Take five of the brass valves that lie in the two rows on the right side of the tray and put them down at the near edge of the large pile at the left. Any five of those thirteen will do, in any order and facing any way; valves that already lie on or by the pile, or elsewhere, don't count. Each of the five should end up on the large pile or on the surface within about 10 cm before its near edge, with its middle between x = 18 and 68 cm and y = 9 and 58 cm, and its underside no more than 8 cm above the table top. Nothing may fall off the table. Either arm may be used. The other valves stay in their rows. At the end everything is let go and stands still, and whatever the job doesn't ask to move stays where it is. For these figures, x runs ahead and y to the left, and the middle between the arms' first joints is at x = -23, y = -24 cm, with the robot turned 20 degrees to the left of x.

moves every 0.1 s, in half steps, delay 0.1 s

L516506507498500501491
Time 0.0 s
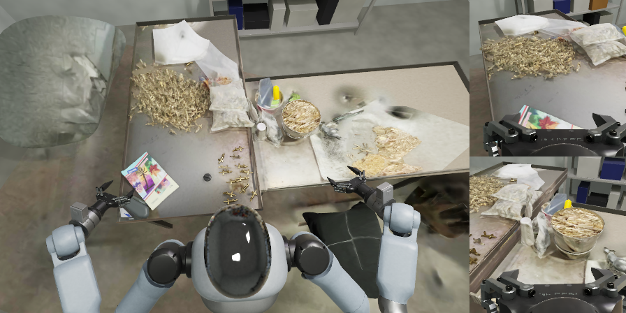C568 R610741328463558572589499546104e617714187 L386741317524557578595503469104e401714174

L531514515496502500491
L568528531490504503475e470462512
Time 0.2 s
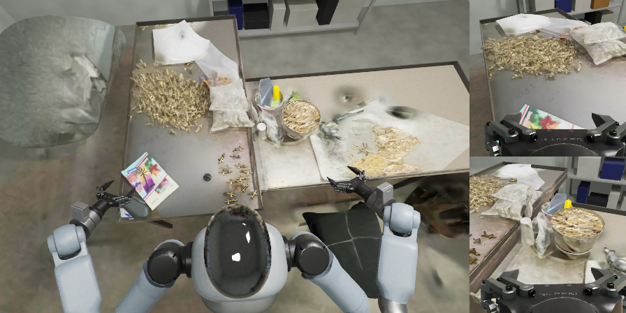C568 R610741328463558572589499546104e617714187 L387742317523558578595503469099e400713175

L588536543489504504480e454450524
L614550544484508504470
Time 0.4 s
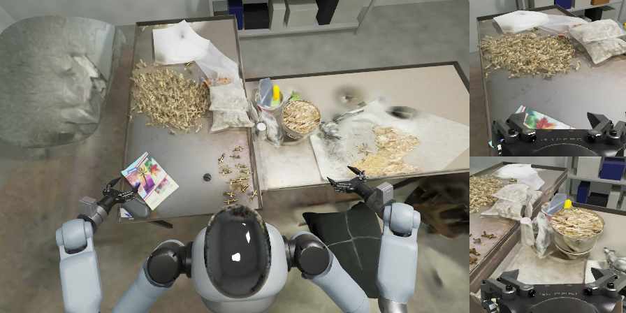C568 R610741328463558572589499546104e617714187 L396746323523561576595503469080e396709178

L619550548481508504480
L625546552482510505476e404412595
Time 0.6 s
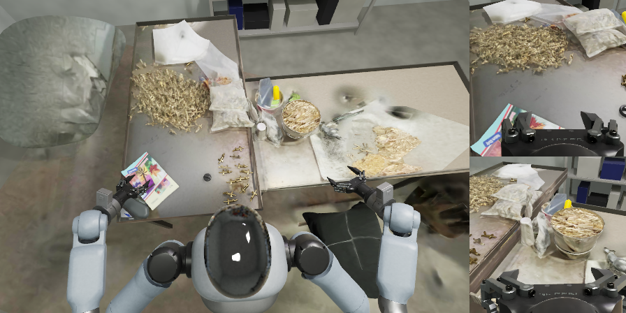C568 R610741328463558572589499546104e617714187 L407750329523566572595502467064e388703184

L622554546481510506485
L619554546482508505482
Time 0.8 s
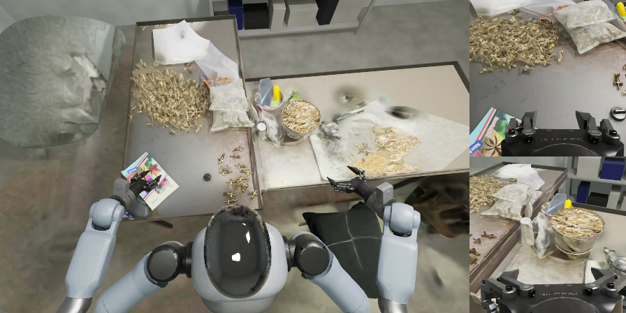C568 R610741328463558572589499546104e617714187 L419756334523571567594502465052e378696197

L616552548483508507489
L616552548483508507488
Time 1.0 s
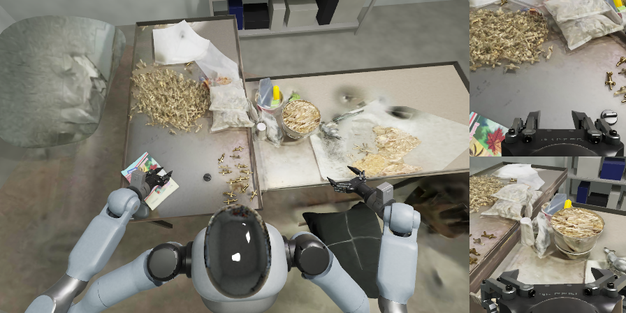C568 R610741328463558572589499546104e617714187 L430761340523575562593502463042e370693214

L615550550483508507493
L611550550483506507493
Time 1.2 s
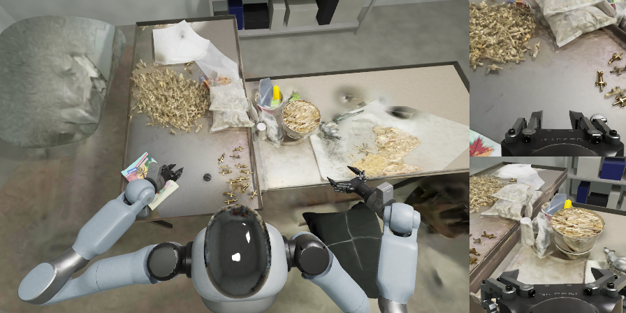C568 R610741328463558572589499546104e617714187 L443766345522579557592502461037e366692235

L610550553485506506500
L608552554485506506500
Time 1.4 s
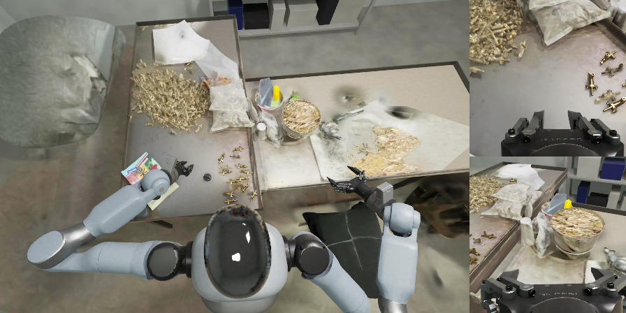C568 R610741328463558572589499546104e617714187 L452769349522582553591502459034e366692251

L604552554483504507500
L596548554485504506500e575480667
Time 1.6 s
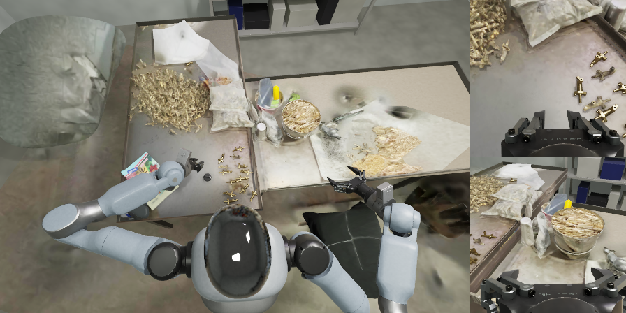C568 R610741328463558572589499546104e617714187 L466776355521586546590501457033e373692275

L589544553487504505500e584470643
L557530544492502507500
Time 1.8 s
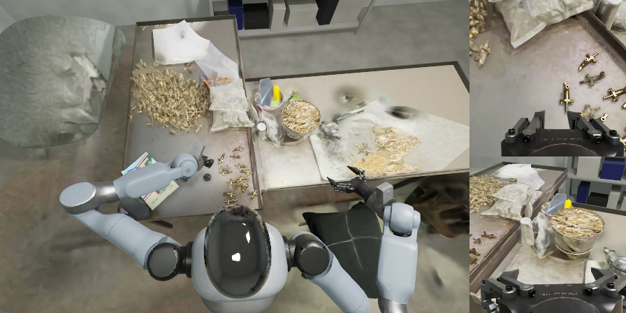C568 R610741328463558572589499546104e617714187 L476781360521589541589500455033e380690290

L538520531494500506500
L515512515
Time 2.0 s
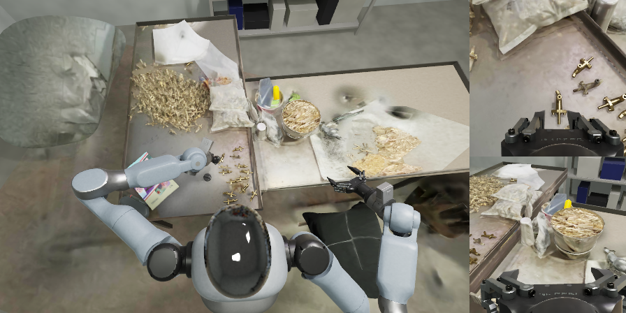C568 R610741328463558572589499546104e617714187 L480782363519590539589501455033e386689297

L504506507e511484512
L496504500e504486503
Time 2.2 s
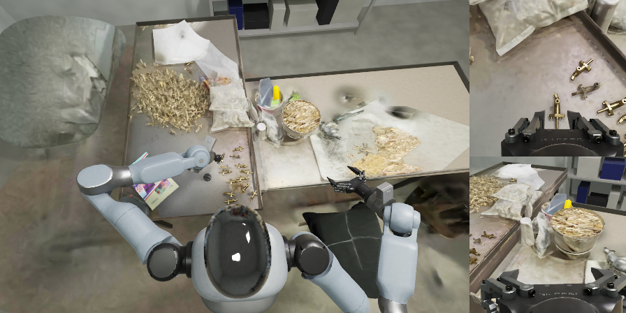C568 R610741328463558572589499546104e617714187 L481783364519590539589501455033e387688299

hold
hold
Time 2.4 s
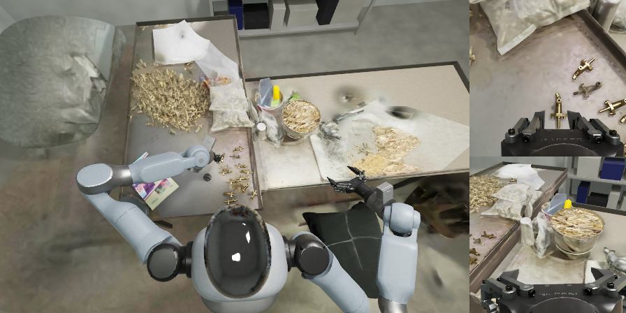C568 R610741328463558572589499546104e617714187 L481783364519590539589501455033e387687299

hold
L505516502
L510532501
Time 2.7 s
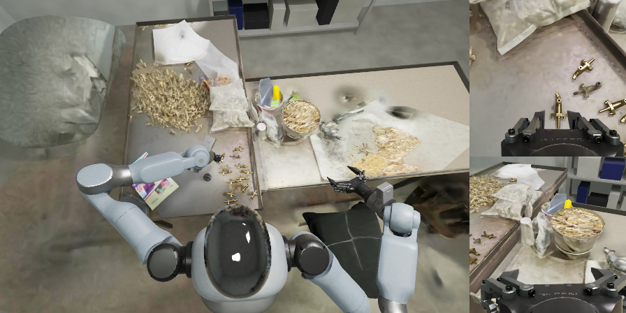C568 R610741328463558572589499546104e617714187 L481784364519590539589501455033e388688300

L515558506500502500500
L516574512e533506534
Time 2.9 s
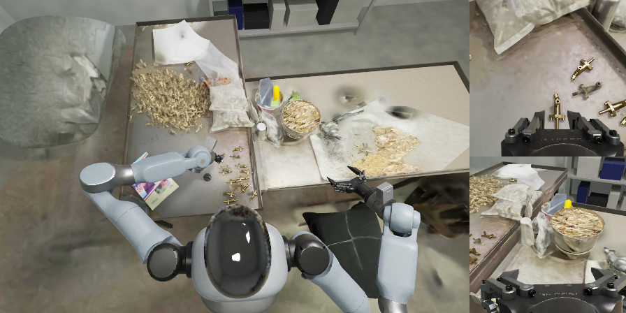C568 R610741328463558572589499546104e617714187 L483788365519590539589501454033e390689302

L512570514e537500537
L505554520
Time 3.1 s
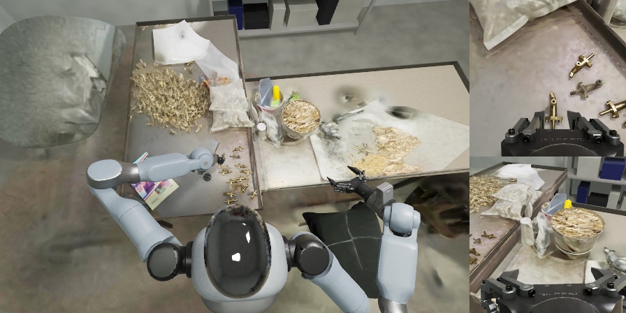C568 R610741328463558572589499546104e617714187 L485797365519590538589500454033e393690305

L505536520
L503532510
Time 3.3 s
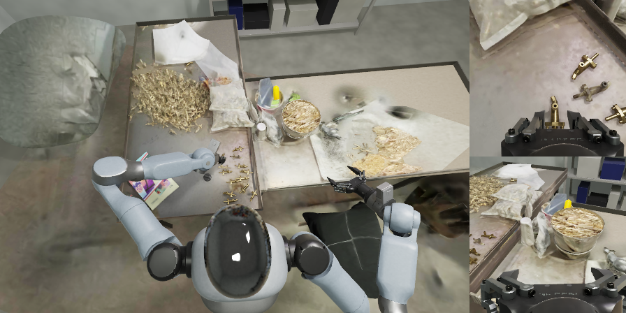C568 R610741328463558572589499546104e617714187 L485800368519590539589501454033e395691307

L502518508e514492513
L501514506e513486511
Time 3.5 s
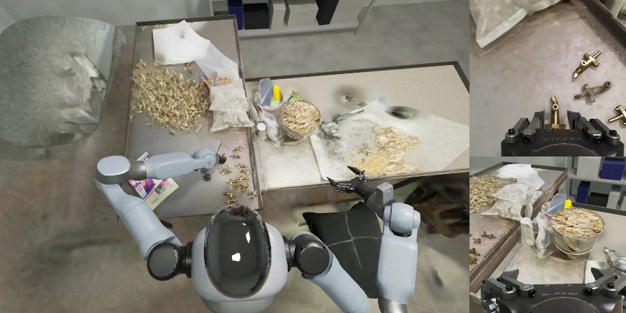C568 R610741328463558572589499546104e617714187 L486803368519590538589501454033e397691308

L500504504500502500467
L499500503500500500467
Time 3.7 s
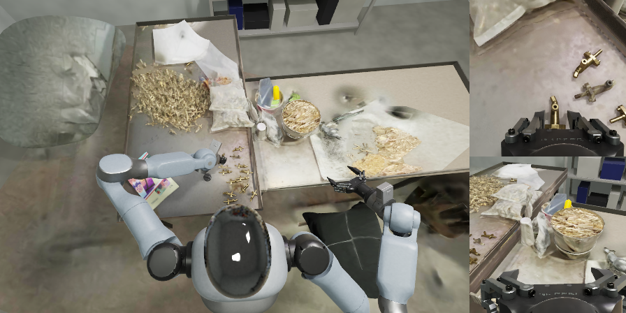C568 R610741328463558572589499546104e617714187 L486803368519590538589500454028e397691309

L497500502500500500478
L497500502500500500488
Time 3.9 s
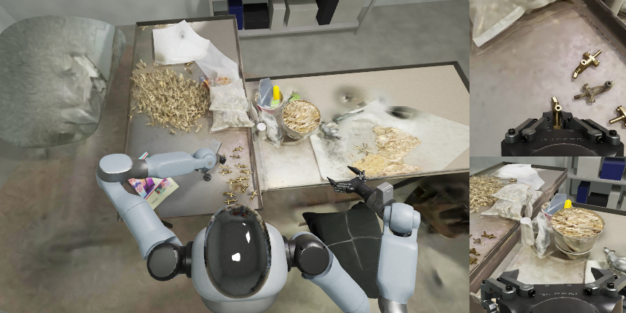C568 R610741328463558572589499546104e617714187 L486803369520590538589500454012e398690309

L498500501501500502488
L497500502501500502488
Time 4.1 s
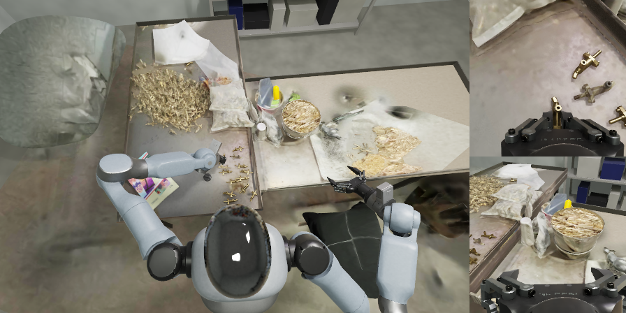C568 R610741328463558572589499546104e617714187 L486803369520590538589500454012e398690309

hold
hold
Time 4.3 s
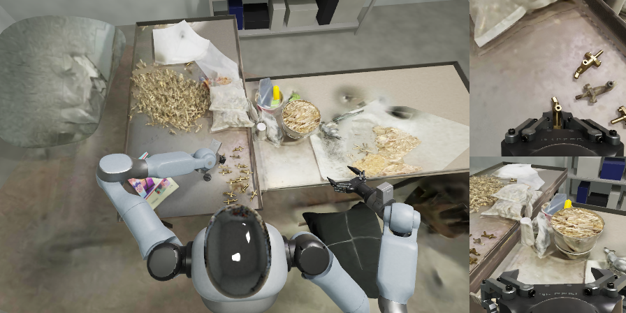C568 R610741328463558572589499546104e617714187 L486803369519590539589501454012e398690309

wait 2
L500484500
L500466500
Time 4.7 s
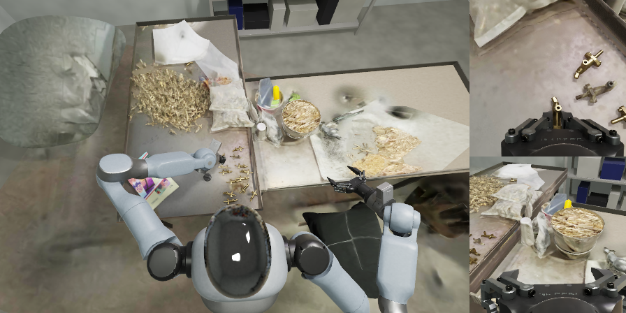C568 R610741328463558572589499546104e617714187 L486802369519590538589501454012e397689309

L492438511
L483420523
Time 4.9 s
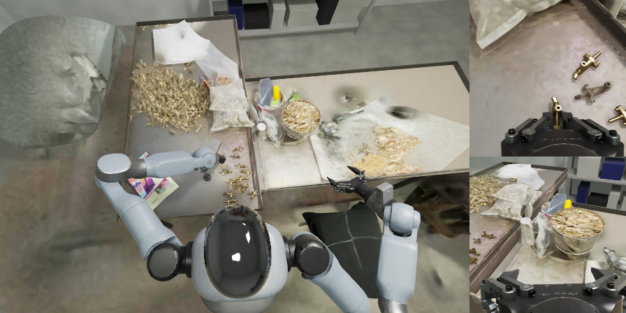C568 R610741328463558572589499546104e617714187 L485799369519591538589501454012e397688308

L458430556502502499490e486438478
L437450576502506499490e489440481
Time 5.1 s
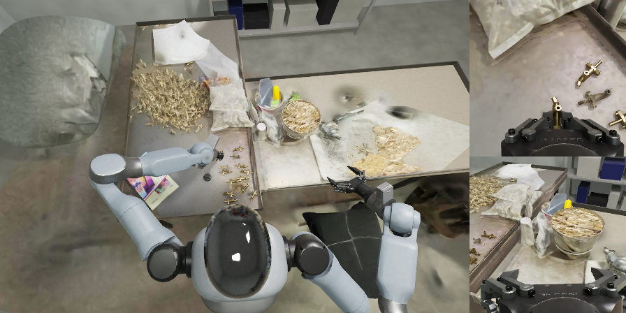C568 R610741328463558572589499546104e617714187 L483791371520591538588500453012e395683307

L409476599503504501490
L406492603501502502490
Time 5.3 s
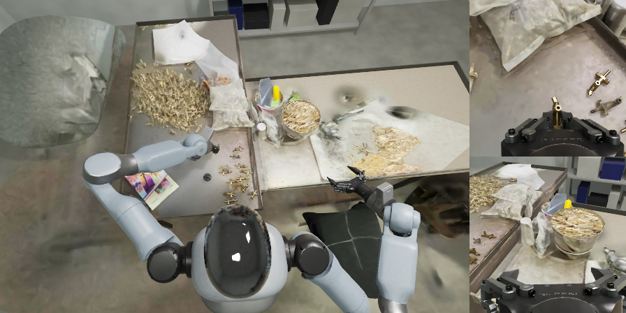C568 R610741328463558572589499546104e617714187 L477787379522590537586500450012e394678305

L408516597501500502490e518484511
L416530592500502500490e529486523
